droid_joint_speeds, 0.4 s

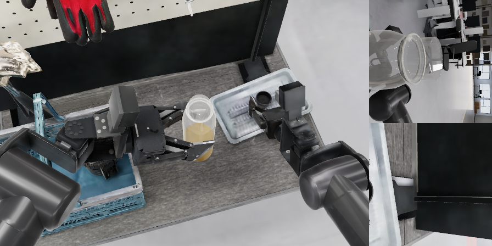R joints -10 -10 11 -63 -16 7 -5, 571 -264 32, 89 -1 -46, -1 -100 0, 62. L joints -35 35 -50 -97 35 12 -49, 423 -48 290, -4 -97 -24, -100 5 -2, 54. Camera 149 59 921, 42 -12 -90, -27 -96 0

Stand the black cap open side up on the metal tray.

[0.34, -0.18, 0.07, -0.64, -0.20, 0.23, -0.19, 0.41, 0.00, 0.00, 0.00, 0.00, 0.00, 0.00, 0.00, 0.89]
